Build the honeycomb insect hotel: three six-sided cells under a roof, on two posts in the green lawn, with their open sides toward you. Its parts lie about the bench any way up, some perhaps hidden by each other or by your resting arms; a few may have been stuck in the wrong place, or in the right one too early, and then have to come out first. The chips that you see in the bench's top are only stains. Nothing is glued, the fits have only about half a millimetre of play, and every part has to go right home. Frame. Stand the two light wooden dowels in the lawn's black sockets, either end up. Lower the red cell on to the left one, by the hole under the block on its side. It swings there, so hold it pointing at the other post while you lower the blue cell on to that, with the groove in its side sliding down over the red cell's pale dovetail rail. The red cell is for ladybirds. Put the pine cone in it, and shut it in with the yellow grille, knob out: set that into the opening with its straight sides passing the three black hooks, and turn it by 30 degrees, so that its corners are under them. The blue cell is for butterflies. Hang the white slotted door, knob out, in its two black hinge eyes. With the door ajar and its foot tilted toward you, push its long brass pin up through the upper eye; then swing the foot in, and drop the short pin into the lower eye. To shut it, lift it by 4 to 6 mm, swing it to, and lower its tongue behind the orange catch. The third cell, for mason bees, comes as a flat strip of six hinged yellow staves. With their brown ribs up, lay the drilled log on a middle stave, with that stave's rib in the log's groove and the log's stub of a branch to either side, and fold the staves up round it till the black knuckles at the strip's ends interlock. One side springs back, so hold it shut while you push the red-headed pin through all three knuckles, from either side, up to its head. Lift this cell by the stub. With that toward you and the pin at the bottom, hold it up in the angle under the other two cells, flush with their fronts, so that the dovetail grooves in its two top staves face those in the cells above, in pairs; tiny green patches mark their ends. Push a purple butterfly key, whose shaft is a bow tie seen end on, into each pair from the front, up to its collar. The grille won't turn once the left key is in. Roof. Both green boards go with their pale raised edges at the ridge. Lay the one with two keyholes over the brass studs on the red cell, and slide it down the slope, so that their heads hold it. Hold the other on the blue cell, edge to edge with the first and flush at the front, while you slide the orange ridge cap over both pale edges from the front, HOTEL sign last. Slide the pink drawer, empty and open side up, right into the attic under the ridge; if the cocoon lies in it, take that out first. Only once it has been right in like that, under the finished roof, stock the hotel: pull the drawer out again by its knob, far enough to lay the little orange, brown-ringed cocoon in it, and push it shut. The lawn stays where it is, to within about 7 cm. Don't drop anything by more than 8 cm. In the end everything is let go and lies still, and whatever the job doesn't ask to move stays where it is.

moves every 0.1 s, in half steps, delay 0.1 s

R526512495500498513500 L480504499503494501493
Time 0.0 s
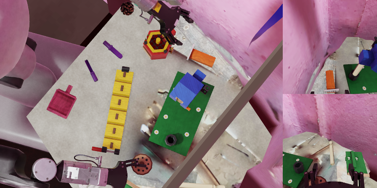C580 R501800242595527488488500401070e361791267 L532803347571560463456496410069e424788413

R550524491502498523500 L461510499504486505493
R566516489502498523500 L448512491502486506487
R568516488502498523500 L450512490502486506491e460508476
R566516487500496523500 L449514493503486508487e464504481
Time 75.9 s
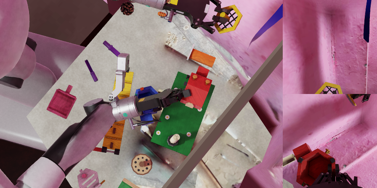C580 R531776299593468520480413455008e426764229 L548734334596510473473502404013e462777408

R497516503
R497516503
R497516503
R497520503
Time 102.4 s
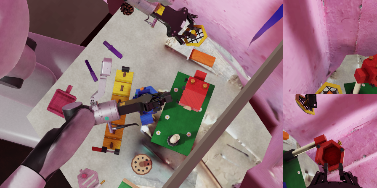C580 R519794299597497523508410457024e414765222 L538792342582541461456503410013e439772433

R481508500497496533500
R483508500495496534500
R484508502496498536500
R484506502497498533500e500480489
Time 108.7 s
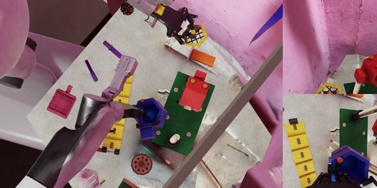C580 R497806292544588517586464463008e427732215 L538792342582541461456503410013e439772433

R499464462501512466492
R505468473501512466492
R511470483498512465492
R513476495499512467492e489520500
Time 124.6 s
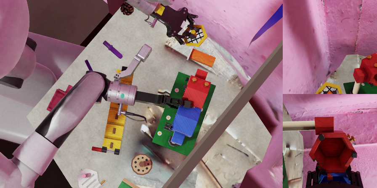C580 R532794292598499481498400497057e418782244 L538792342582541461456503410013e439772433

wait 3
R500502500500500500514
R500502500501500502509
R500500500500500500506
R500494500
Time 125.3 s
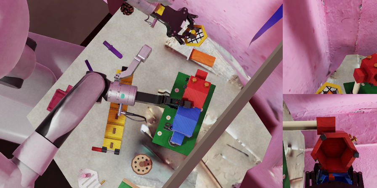C580 R532795292598500481499400497065e418782245 L538792342582541461456503410013e439772433

R500496500
hold
R480498505
R464498506
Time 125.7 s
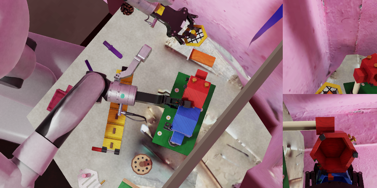C580 R531794292598499481498400497065e418782244 L538792342582541461456503410013e439772433

R462502507
R478502504
R482502504e477514506
R480502503e473516508
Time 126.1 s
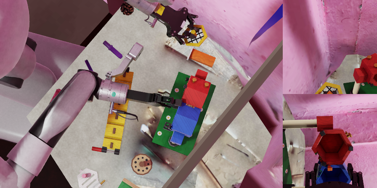C580 R525793294598498481498400497065e415783243 L538792342582541461456503410013e439772433

R480508503
R484504503
R485502501
R484502503e475514507
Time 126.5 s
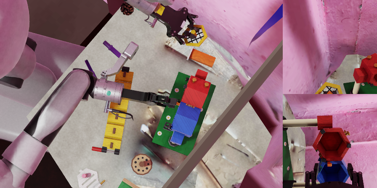C580 R522794294598499481498400497065e411785244 L538792342582541461456503410013e439772433

R484500503e470516511
R486508503
R494504502
hold
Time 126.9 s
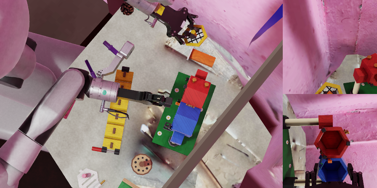C580 R519794295598499481498400497065e407787245 L538792342582541461456503410013e440772433

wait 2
R491504512510496505500 L504470494499498496490
R483506523518492508500 L509440488497496492490
R482508521518492508500 L510436486495498491490
R481508519518492508500e462514512 L510436486494498489490
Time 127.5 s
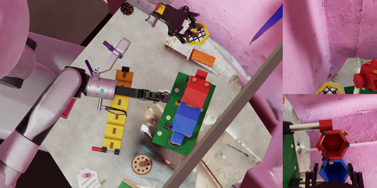C580 R517794298599504485502401489065e405787245 L538785342584539462457503410013e441773431

R478510523520492510500e454516514 L512430487493496487490
R480512520519494510500 L510436486494496489490
R483510523519492510500 L510436486495496491490
R482508526520490510500 L509428484494496489490
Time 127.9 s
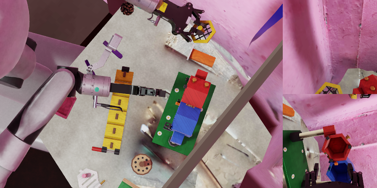C580 R514796303599512491509403476065e398790247 L541773339587532463460504408013e444775428

R481508519517492507500e462510513 L510434486494498489490
R481508519518492508500e459512517 L510436486494498489490
R477512525521492512500 L511428488494496489490
R480506522518494508500 L508436487494498489490
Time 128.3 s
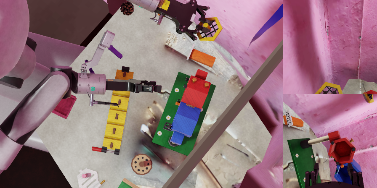C580 R510797308598518500517408464065e392791249 L543761337590525465463503407013e448776423

R479508524520492510500 L503464490496500495490
R475510532526488512500 L501490496e502506489
R472510533528488513500 L499496498
R471512532528488513500
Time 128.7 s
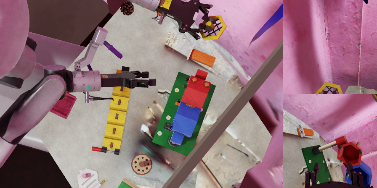C580 R506799314596525511527417451065e387792250 L543755336591521465463503407013e451777420

R472512533528488513500
R473512531526488514500
R473510533526488512500
R473510531527488511500e469500509
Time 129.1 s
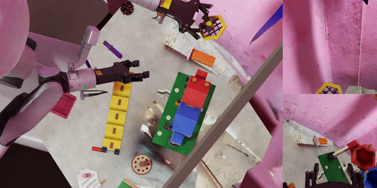C580 R500801321592530526539432438065e382792250 L543755336591521465463503407013e451777420

R473516537524486515500
R475518543521486518500
R481520554516484520500
R485524559512482523500
